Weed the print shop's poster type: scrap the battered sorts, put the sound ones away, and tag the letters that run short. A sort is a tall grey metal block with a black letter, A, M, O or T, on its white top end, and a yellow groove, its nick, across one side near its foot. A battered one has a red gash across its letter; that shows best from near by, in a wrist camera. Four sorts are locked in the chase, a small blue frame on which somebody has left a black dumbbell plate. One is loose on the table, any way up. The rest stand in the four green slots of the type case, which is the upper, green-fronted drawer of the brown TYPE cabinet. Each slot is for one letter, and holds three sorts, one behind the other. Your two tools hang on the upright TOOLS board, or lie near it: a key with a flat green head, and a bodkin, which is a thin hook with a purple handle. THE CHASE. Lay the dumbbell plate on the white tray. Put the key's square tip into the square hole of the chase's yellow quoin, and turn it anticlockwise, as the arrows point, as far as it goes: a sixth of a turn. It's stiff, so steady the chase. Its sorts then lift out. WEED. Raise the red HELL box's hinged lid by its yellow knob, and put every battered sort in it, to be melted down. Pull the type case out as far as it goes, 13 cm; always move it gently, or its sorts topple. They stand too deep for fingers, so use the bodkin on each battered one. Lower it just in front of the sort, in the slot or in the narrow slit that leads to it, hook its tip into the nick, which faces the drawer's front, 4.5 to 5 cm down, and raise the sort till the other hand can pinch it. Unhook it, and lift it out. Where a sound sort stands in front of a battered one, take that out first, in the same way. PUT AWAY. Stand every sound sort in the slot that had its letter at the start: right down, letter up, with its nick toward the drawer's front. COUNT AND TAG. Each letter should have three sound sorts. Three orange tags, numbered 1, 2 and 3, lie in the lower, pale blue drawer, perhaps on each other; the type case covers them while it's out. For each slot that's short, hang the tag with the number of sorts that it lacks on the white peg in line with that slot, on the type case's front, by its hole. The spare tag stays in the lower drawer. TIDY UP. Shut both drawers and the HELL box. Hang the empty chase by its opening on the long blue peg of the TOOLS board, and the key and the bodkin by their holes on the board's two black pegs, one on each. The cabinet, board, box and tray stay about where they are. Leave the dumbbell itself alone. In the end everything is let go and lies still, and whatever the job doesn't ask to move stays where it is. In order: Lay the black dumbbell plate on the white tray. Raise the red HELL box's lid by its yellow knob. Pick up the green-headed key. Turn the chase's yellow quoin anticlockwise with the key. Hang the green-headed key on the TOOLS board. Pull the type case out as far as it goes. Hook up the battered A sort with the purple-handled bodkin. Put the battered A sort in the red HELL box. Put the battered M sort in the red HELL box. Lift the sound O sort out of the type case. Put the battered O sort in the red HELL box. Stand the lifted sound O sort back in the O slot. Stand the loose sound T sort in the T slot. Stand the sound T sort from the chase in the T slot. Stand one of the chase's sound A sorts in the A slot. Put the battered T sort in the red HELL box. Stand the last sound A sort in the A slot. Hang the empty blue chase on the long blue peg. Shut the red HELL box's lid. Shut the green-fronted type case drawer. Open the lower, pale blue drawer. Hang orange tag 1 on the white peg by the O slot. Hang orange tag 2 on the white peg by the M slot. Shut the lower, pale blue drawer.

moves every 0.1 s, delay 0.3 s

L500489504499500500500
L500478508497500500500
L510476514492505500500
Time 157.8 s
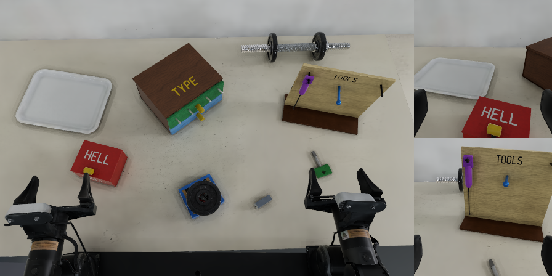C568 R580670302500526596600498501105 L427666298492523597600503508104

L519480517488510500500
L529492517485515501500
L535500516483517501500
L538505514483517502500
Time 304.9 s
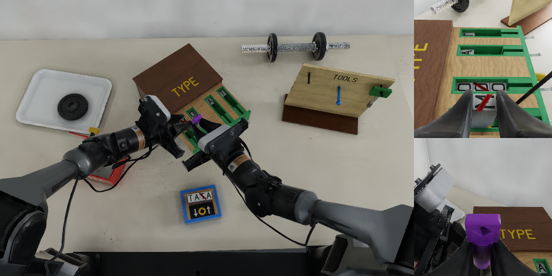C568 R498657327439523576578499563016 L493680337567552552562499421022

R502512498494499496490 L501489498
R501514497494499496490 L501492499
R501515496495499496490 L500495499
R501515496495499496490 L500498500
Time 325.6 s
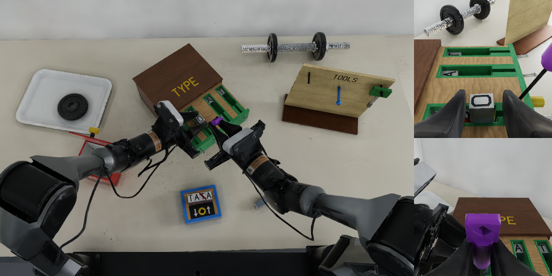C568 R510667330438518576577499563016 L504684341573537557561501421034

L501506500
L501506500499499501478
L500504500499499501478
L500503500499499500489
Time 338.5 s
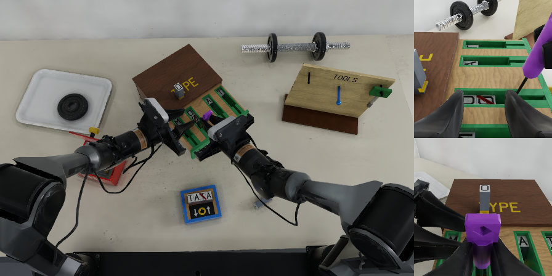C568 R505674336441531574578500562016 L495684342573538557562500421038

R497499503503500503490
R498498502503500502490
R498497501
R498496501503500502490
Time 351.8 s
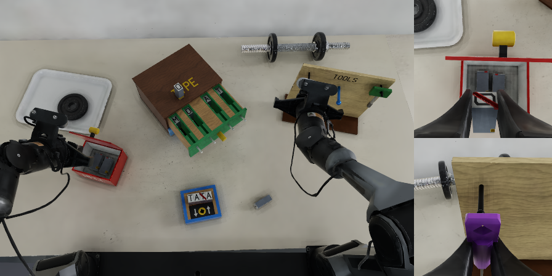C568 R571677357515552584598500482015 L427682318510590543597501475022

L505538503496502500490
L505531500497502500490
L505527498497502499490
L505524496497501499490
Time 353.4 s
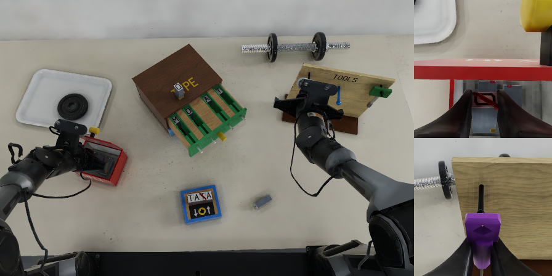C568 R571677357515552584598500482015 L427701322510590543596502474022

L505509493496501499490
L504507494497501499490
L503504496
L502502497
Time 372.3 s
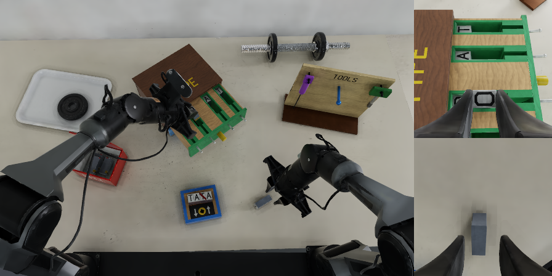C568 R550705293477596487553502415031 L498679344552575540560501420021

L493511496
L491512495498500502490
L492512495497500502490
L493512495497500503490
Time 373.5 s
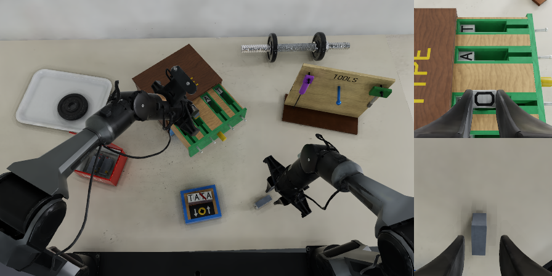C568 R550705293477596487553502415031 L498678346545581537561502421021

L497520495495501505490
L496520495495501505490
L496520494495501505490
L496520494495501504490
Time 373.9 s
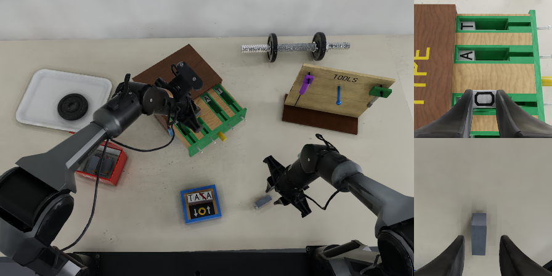C568 R550705293477596487553502415031 L499678346542584535562502421021

L496520494495501504490
L496520494495501505490
L496519494496501504490
L497519494496501504490
L497519494496501504490
L496519494495501504490
L496519494495501504490
L496519494496501504490
L496519494496501504490
L496519494496501504490
L496519494495501504490
L496519494496501504490
L496513494496501504490
L496508494496501504490
L496504494495501504490
L496499494495501504490
L494499495500501498490
L493500496504500493490
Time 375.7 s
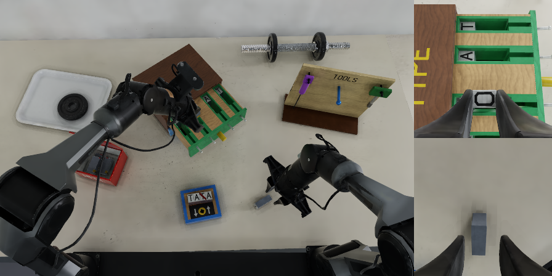C568 R550705293477596487553502415031 L499678346541585534562502421021

L493501496507500490490
L494500497507499488490
L496500498505500492490
L497499498502500496490
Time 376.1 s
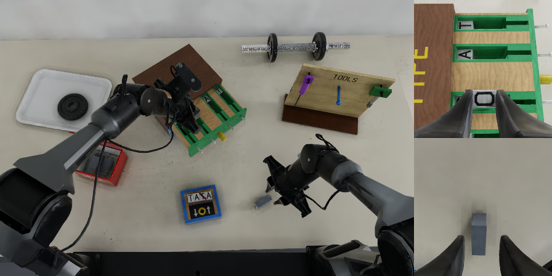C568 R550705293477596487553502415031 L498678345546581537561501421021

L497499500
L498499500
L498499500
L498499500
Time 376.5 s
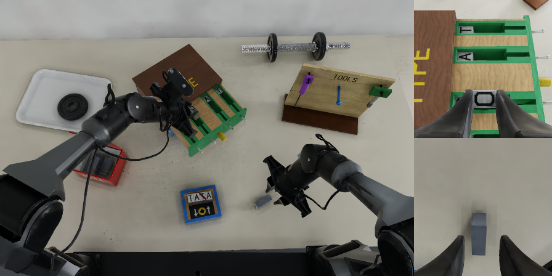C568 R550705293477596487553502415031 L497679345551576540561501420021

L498499500
L498499499
hold
hold
hold
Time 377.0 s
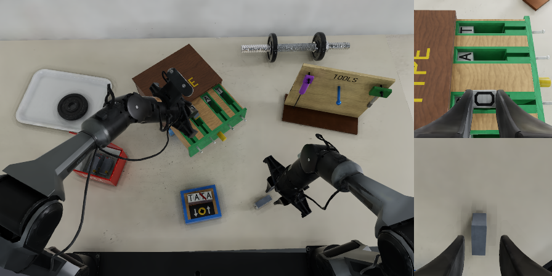C568 R550705293477596487553502415031 L497679345551576540561500421021

hold
L500502499
L500505499
L501507499
L503509498
L500510498
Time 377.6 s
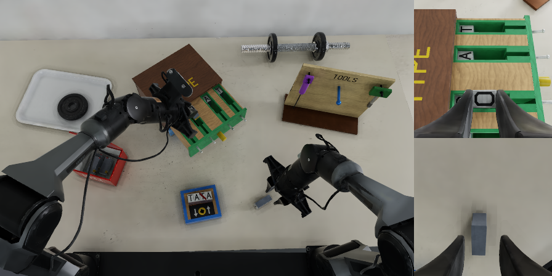C568 R550705293477596487553502415031 L497679344551576540561501421021

L496510498
L495511497
L495511495
L495511496
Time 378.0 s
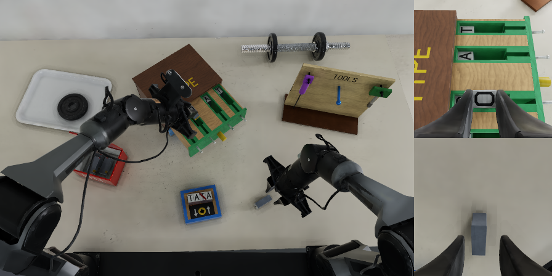C568 R550705293477596487553502415031 L497679344552575541561501421021

L496511496498500502490
L499511497495501505490
L503509498494501507490
L504508500492501510490
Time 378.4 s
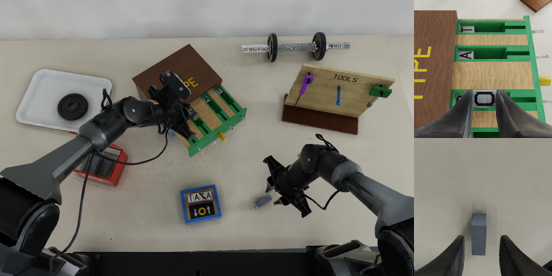C568 R550705293477596487553502415031 L496680344552575542562501421021

L505507501491501512490
L504507501492501511490
L504505500493500510490
L502506499495500507490
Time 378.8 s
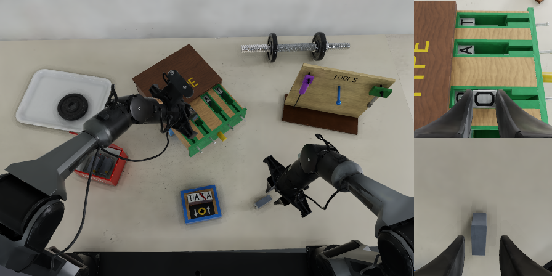C568 R550705293477596487553502415031 L497681344546581537561501421021

L501507499497500504490
L501506499
L501504499
L500504499
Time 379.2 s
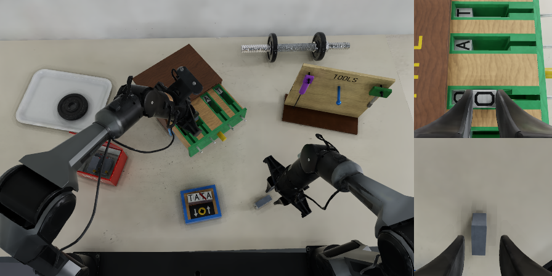C568 R550705293477596487553502415031 L498683345540586532561501421021

L500503499
L500503499
L500502499
hold
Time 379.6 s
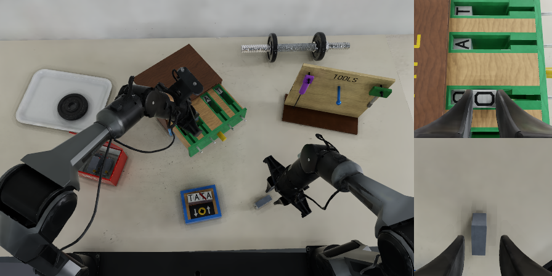C568 R550705293477596487553502415031 L498683345540586531561501421021

hold
hold
R499506501500501500500 L500499500500500500508
R498512503
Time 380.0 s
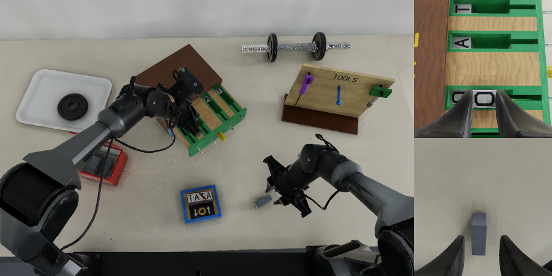C568 R550705293477596487553502415031 L498684345539587531561501421021

R496517503
R495521501
R494520498 L498503502
R495518496 L496507504499500500500
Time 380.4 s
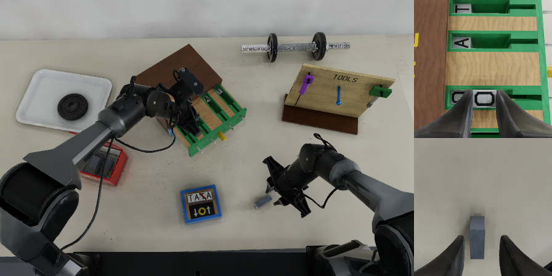C568 R550707294478596486552500415031 L498684345539587531561501421021

R496513497 L495510505
R498511497 L494512506498500499500
R499507497 L494509506
R499505497 L494507506
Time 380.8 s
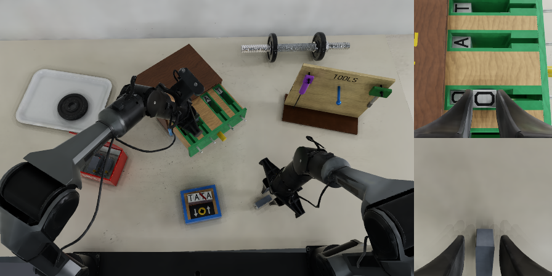C568 R548713294477597487552501415031 L498685345539587530561500421022

R500503497 L496505505
R500502496 L496503504
R500502496500501500477 L496503504
R500502496500501500477 L496503503
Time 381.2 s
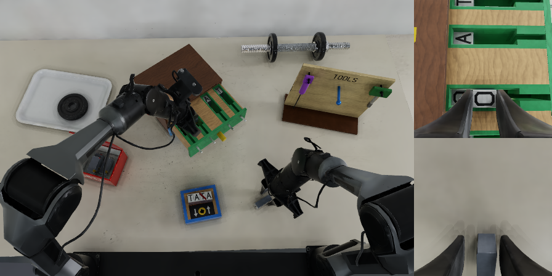C568 R548714294477597488552501415031 L497687345540587529561498421022

R500502498500501500489 L496502503
R500501498500500500493 L496503503
R500501498500500499493 L496502502
R500501498500500499493 L497502502
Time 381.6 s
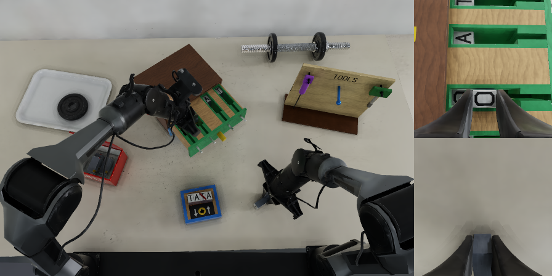C568 R548714294477596487552501414016 L497687346540587528561498421022

R500501498 L497502502501500501514
R501501498 L497502501501500501507
R501501499
R501501499 L505496501
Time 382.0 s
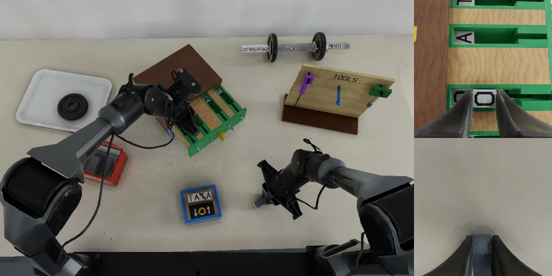C568 R547714293477597488552502415016 L496688346540587528561498421027

R501501499 L506495502
R501501499 L505495502
L505495502
L504495502
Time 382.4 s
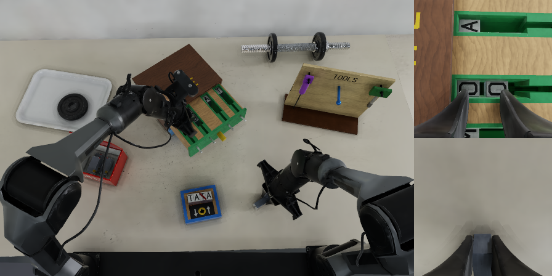C568 R547714293477597488551501414016 L494689345538588527561498421029

L503496502
L502497501
L501498501
L497491498
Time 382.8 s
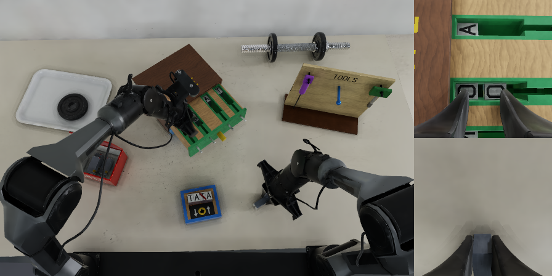C568 R547714293477597488551501414016 L495689346539588528561499421029

L493486496
L491483494
R501495499 L490482492
R501489499 L488483492
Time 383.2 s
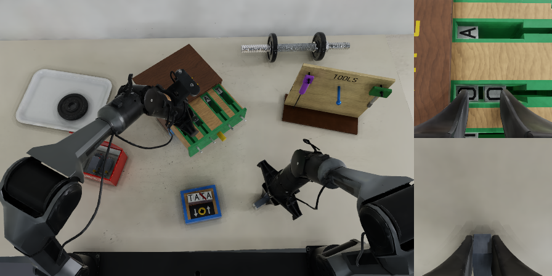C568 R547714293477597488551501414016 L495687346539587529560500420029

R501487499 L490489493
R501486500 L492495495497498500500
R500486501 L495499497
R499489503 L495500498
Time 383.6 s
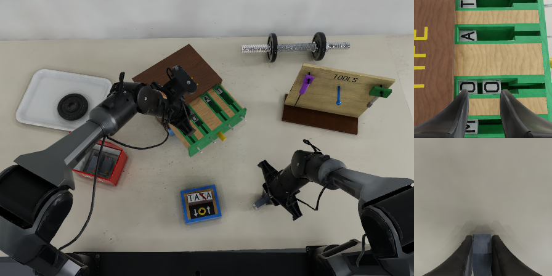C568 R548713293478597488550501414016 L493681344540587530560500420029

R499491505 L496500498
R498493506 L496500498
R498493507 L497499499
R498493507 L498499499
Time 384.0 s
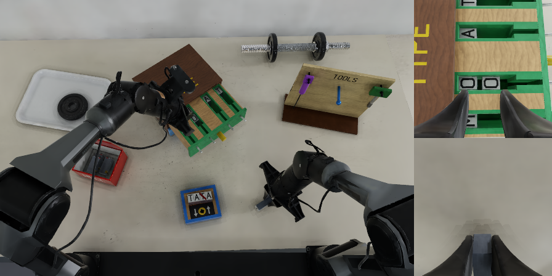C568 R548711291478597487551499414016 L493681343539587529560499420029

R498493507
R499494505
R500496503
R500498502
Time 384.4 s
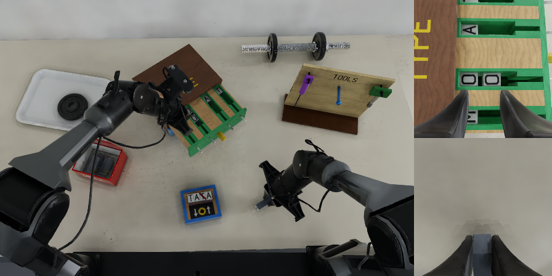C568 R548710292478597487551501414016 L492681343539588528561498421029

hold
hold
hold
hold
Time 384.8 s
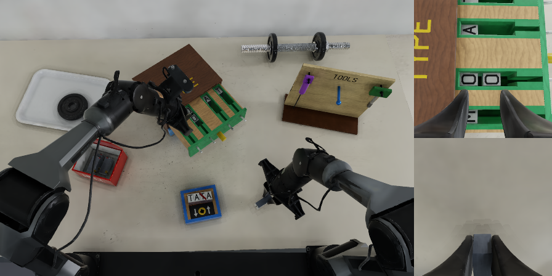C568 R548710293478597488552501415016 L492681343539588528561498421029

R491496500501496504490 L500499492503505502500
R482492500503492508490 L500499484507510504500
R470486500505487513490 L499499476510515507500
R461483500506484516490 L500499473513519508500
R456481500506482518490 L500498472514520508500
R455480500507482518490 L499498473515520508500
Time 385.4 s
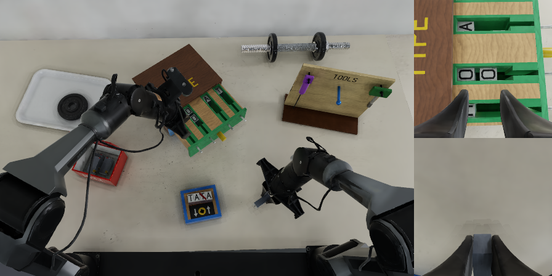C568 R543707293471595488559508419016 L491680338538587530553505416029

R455479500507482518490 L499498474515521508500
R455479500507483519490 L500498474515521507500
R454478500508483519490 L500498474515521507500
R454479499508483519490 L500498474516520507500
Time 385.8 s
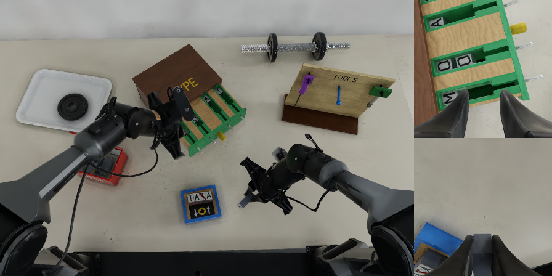C568 R531702293457590487569523432016 L491679329538586533536520409029

R469487498505489513490 L500499483511514505500
R471488498504490512490 L500499484511514504500
R468487499505489513490 L500499481512516504500
R468488499505489513490 L500498476515520505500
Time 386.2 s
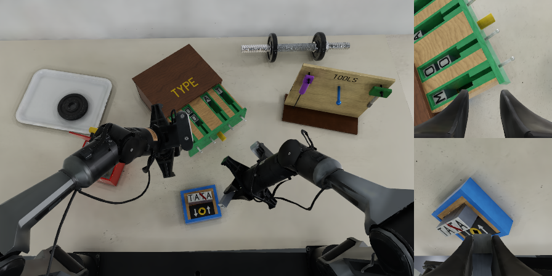C568 R518695293443581485573543447016 L490678321539584538514535407029

R473490499505491511490 L500498475516521506500
R483494499502495507490 L500498475516521505500
R490498499501497504490 L501498475516520505500
R494500498 L501498475516520504500
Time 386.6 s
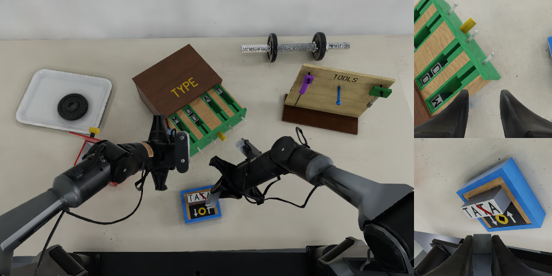C568 R509691292435574483572554457016 L489676314542581541496547412029

R496501498 L500497476516520504500
R496501498 L500497476516520504500
R497501498 L500497476517521503500
R497501499 L501498476517520502500
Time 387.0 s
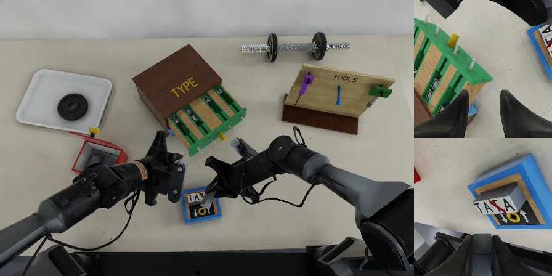C568 R508690292433572482572557460016 L489675305548576544473561425029

R498500499 L501498477518520501500
L503498478518518499500
L504499479518518498500
L507502480518518499500
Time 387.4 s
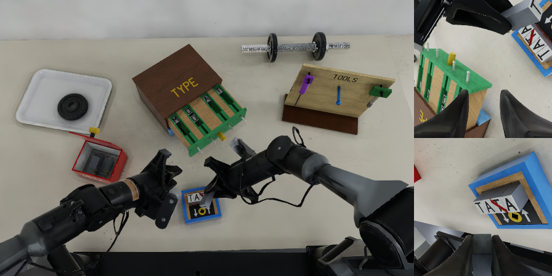C568 R507690292433572482572557460016 L489674297556569546457572445029

L509505481518519499500
L513509482517520501506
L515512483517520502506
L513509488512514502500
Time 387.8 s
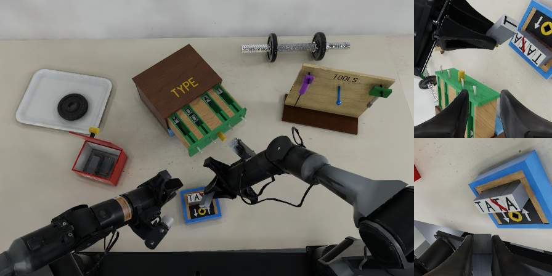C568 R507690292433572482572557460016 L490675292564561547450579465029

L512511490509512502500
L511513492507510503500
L511513492506509502500
L509512493505508502500
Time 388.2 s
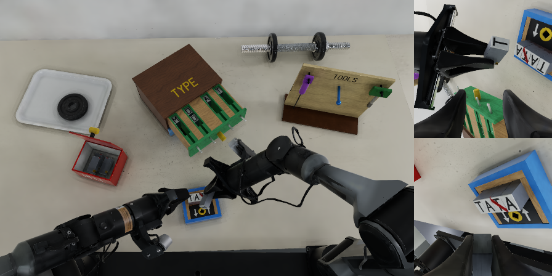C568 R507690292433572482572557460016 L494677288572555543444582489034

L507511494503506502500
L507509494503506501500
L507510493504507501500
L507510492504507502500
